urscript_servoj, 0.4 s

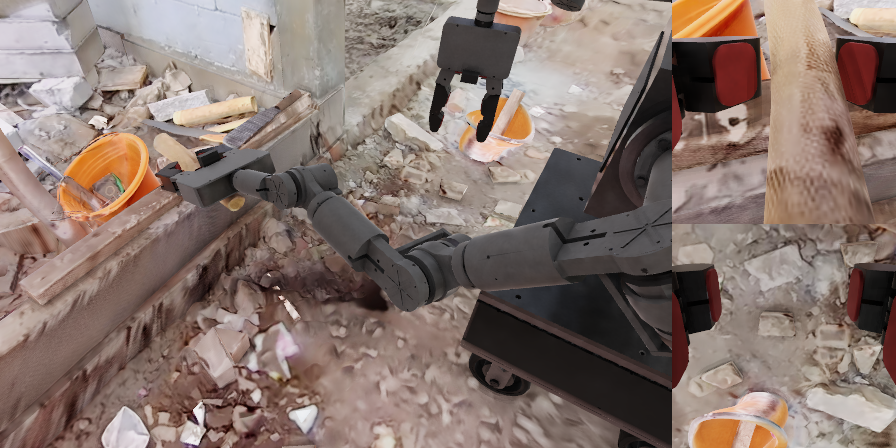R joints -13 68 40 -77 68 120 -57, 431 -293 340, 0 0 -100, 98 19 0, 106. L joints -132 -98 112 -48 3 24 -13, 924 244 348, 88 -25 -41, -29 -96 -4, 21. Camera 135 823 1058, 37 -61 -70, -84 -54 2
servoj([-0.2196, 1.1831, 0.6949, -1.3450, 1.1921, 2.1004, -0.9881]) # right
rq_move(0) # right
servoj([-2.3017, -1.7032, 1.9530, -0.8314, 0.0507, 0.4161, -0.2350]) # left
rq_move(205) # left

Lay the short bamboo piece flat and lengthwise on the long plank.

servoj([-2.3052, -1.6834, 2.0019, -0.8106, 0.0555, 0.3912, -0.2930]) # left
rq_move(227) # left
